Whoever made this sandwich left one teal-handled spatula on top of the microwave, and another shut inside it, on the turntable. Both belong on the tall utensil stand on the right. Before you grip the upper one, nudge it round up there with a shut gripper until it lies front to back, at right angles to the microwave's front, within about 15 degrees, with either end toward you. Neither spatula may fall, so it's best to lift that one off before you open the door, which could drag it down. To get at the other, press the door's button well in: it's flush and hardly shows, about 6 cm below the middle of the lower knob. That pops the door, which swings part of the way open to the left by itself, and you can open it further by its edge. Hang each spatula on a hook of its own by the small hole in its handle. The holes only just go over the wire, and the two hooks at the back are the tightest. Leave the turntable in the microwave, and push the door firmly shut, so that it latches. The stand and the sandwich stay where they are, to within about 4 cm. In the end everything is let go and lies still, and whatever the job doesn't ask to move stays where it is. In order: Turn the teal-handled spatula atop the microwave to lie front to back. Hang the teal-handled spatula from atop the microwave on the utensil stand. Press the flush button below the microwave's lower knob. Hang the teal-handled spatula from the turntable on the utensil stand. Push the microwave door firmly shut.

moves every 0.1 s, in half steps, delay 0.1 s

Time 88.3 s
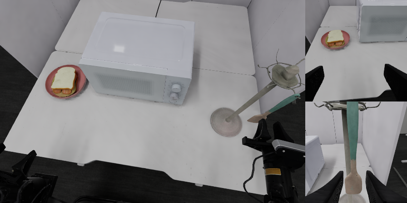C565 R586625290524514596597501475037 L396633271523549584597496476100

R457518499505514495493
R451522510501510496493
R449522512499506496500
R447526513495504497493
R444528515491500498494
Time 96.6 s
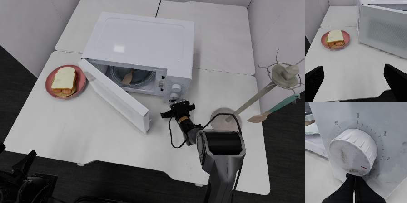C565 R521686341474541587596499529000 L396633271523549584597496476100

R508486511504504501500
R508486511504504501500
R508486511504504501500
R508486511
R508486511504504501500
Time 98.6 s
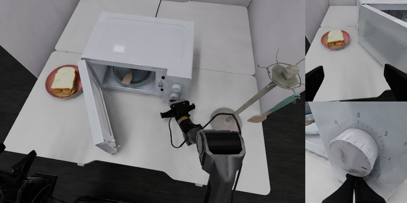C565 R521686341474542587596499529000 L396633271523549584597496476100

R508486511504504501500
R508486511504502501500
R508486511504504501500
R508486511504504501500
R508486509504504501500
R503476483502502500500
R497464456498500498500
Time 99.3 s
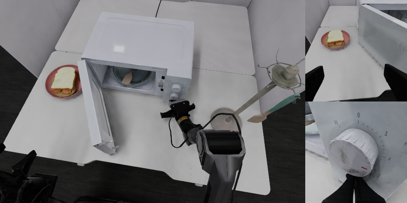C565 R521686341474542587596499529000 L396633271523549584597496476100

R492456432494498499500
R493466444494498499500
R468476453493492497514
R442494446489488496509
R432496445487486495500
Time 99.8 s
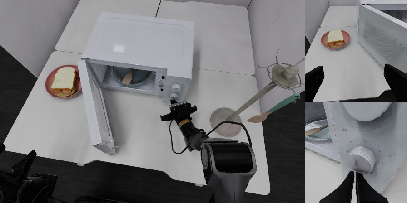C565 R519677334473541587595498530007 L396633271523549584597496476100

R424498456489486494507
R421508465489486494508
R421516471489486494500
R420512476491486494510
R418508480491486494510
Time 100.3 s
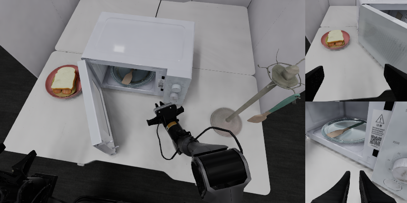C565 R502673329465543583592498539019 L396633271523549584597496476100

R421506481491486496505
R420506486491486496511
R418508490493488495511
R423512491491488496505
R433522510489492494500
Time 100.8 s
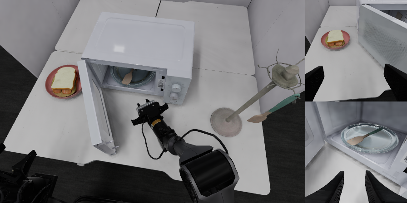C565 R484670330457542580588498548036 L396633271523549584597496476100

R440530528487496495500
R457534527488498492500
R471538539488500492500
R480542551488500492500
R488540543488502492500
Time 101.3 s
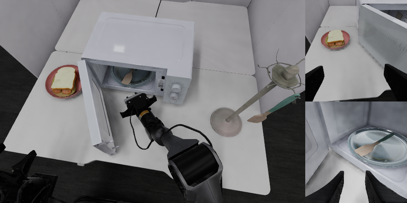C565 R473670339456543579587499549036 L396633271523549584597496476100

R492540549488502492500
R495540556488504492500
R501538545488502492500
R501536547486502493500
R498536551487502495500
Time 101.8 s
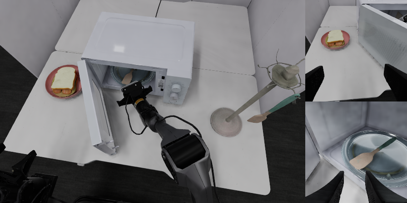C565 R469672352458544579588499547036 L396633271523549584597496476100

R496536560489502494500
R494536562488502492500
R497536564488504492500
R499534564488504492500
R508534558488506492500
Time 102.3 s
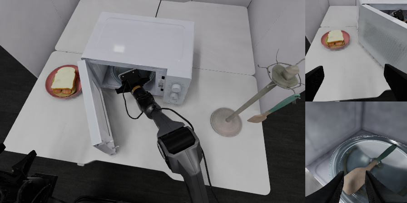C565 R467674366460546579589499546036 L396633271523549584597496476100

R500500500500500500500
R500500500
R503512487
R503512495
R503514493
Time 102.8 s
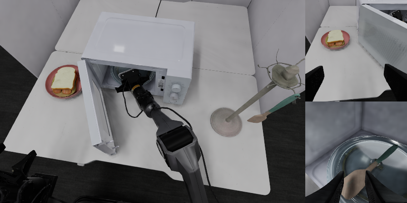C565 R466674368460545580589500545036 L396633271523549584597496476100

R503514493
R503514493
R503522495494500493500
R503528495492500489500
R504534499489500488500
R506538501486500491500
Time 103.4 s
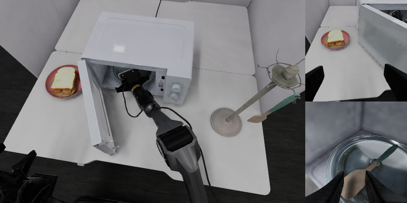C565 R466674369461546579589498545036 L396633271523549584597496476100

R506536509486500493500
R509530516489502494500
R513524522491504496500
R515520525493506497500
R515520525493506497500
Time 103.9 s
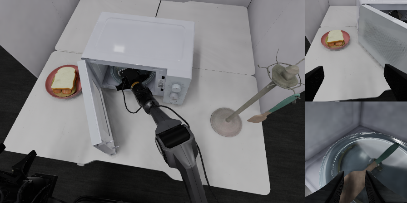C565 R466676372462550578590498545036 L396633271523549584597496476100

R515520525491506498500
R515522525491508496500
R515522525493508495500
R515522523493510497500
R515520522493512497500
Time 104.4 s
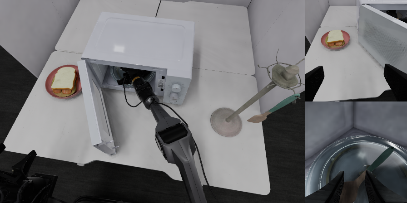C565 R468677379465550579591498541036 L396633271523549584597496476100

R513520514493510497500
R512520508493512495500
R511518504493512495500
R511520504493516495500
R506518501493516495500
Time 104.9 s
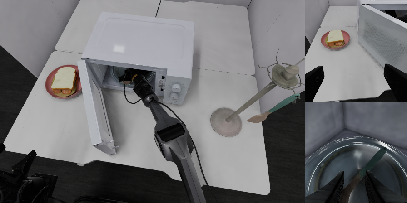C565 R471677384472551581594498534036 L396633271523549584597496476100

R502518500495516497500
R502518500495518497500
R505516503497524496500
R507516505497530495500
R507516505497530496500
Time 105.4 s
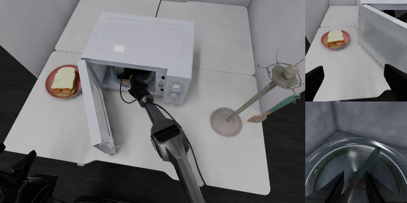C565 R471677385482551584598498522036 L396633271523549584597496476100

R509516502497528496500
R508518498495520497500
R509518496495512497500
R507516494495506497500
R505516493495504497500
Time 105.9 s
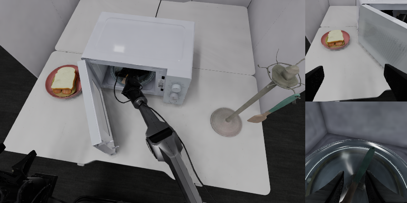C565 R472677387493550586600497509036 L396633271523549584597496476100

R505516493495504497500
R505516493495504497500
R503514493
R501512496
R499508496
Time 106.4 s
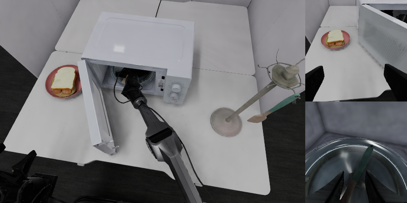C565 R472678386495551586600497508036 L396633271523549584597496476100

R500506498
R500504500
hold
hold
R500494500
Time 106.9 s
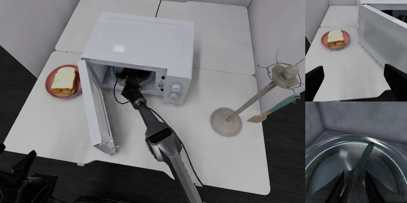C565 R472680386496552585600496507036 L396633271523549584597496476100

R500492502
R500494502
R500494500
R500494500
R500494500
R498492502
R498494502
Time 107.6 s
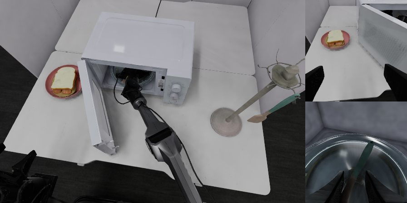C565 R473680386496553585600496507036 L396633271523549584597496476100

R498494502
R498494502
R498496502
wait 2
R500504500
R500506498
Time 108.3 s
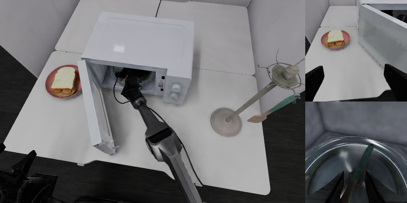C565 R472679386496552586600496507036 L396633271523549584597496476100

R502506498
R502506498
R502506500
hold
hold
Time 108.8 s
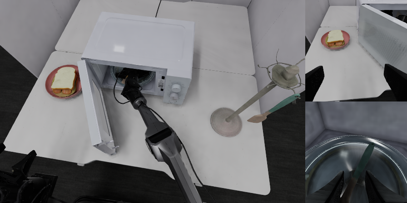C565 R472679386495552585600496508036 L396633271523549584597496476100

hold
R498504500
R496510501502502502500
R492514502
R492516500503502504500
R491516498
R491516496
R493520495
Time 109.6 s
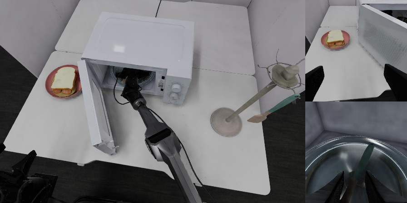C565 R472680387496550587600498506036 L396633271523549584597496476100

R493524495
R493526495
R493526495
R493524495
R493526495
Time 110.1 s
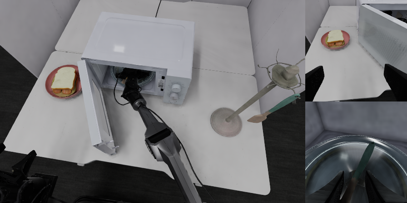C565 R472681387496549587600498506036 L396633271523549584597496476100

R495524495498500498464
R495524495497500496464
R499526494497500496480
R505530495495502495490
R505530495495502497491
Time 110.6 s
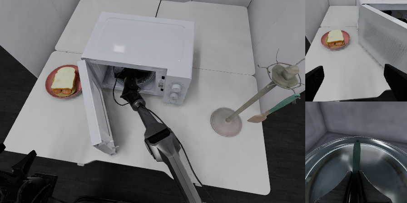C565 R470680387494548588600499507010 L396633271523549584597496476100

R505528495495502497491
R505526495495502497491
R500500500500500500491
R500500500
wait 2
R502502500497500496514
R502504500493502495513
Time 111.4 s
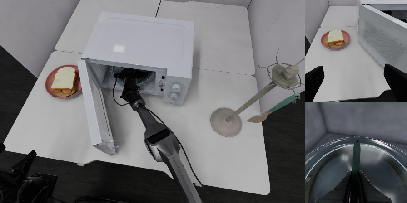C565 R470680387495548588600498507011 L396633271523549584597496476100

R502504500495502497509
R500496500
hold
R500496500
R500496500500500500478
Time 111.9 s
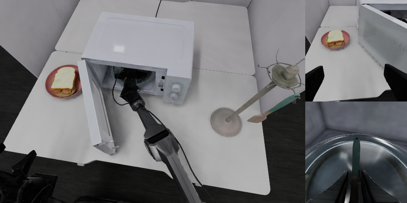C565 R470682387496550587600496507022 L396633271523549584597496476100

R500496500500500500478
R502500500498502500488
R502500500498502500489
R502500500498500500489
hold
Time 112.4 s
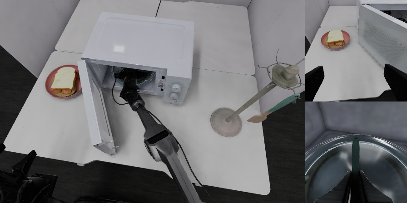C565 R470682387496550587600497506012 L396633271523549584597496476100

hold
hold
hold
R500494500
R500488500
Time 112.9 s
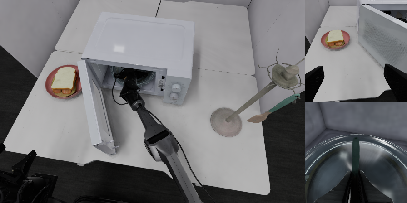C565 R470682387496550586600496507012 L396633271523549584597496476100

R500480500
R500474500
R500472502
R500468502502498502490
R498466502505492503490
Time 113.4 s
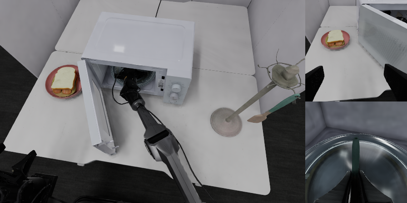C565 R470682386496552585600496508012 L396633271523549584597496476100

R499468504505488503490
R495470505507482505490
R493468506507478505490
R488470502507472505490
R486468501509472502490
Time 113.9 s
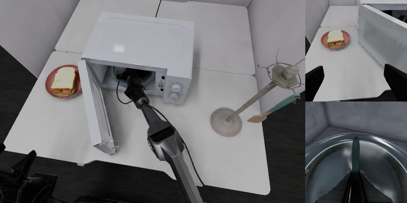C565 R472682386488554584599496516012 L396633271523549584597496476100

R481468498507472505490
R479468496507472505490
R476468493507474505490
R475468489509476504490
R474468483509482504490
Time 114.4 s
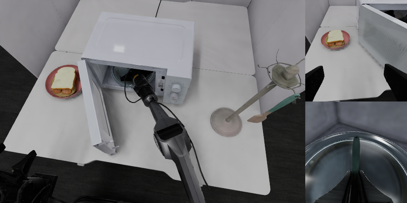C565 R472682385474554580594498533012 L396633271523549584597496476100

R477468478509486502490
R483470475507492503490
R485470475507494503490
R486470470507494503490
R485472468507494503490
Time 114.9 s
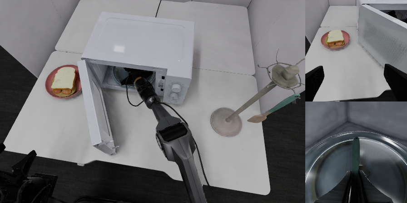C565 R471681380468554578592498539012 L396633271523549584597496476100

R483472469507494503490
R483470469507494503490
R483472467507496503490
R483472467507496503490
R485474464509494502490
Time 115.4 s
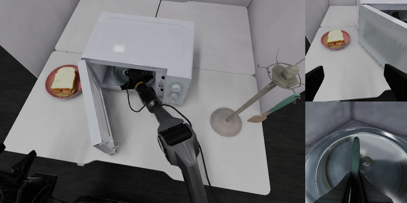C565 R472681373466554577591499542012 L396633271523549584597496476100

R485472464509494502490
R487474464509494504490
R487474464507494503490
R489476464507496505490
R490476461507494503490
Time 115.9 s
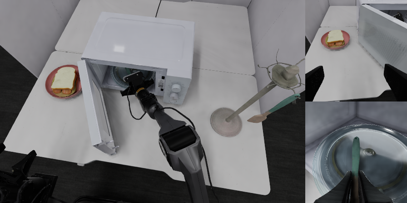C565 R472680365464552577590498543012 L396633271523549584597496476100

R492476459507494505490
R495474456507496505490
R496470452509496504490
R497468447509494504490
R500462441511494504490
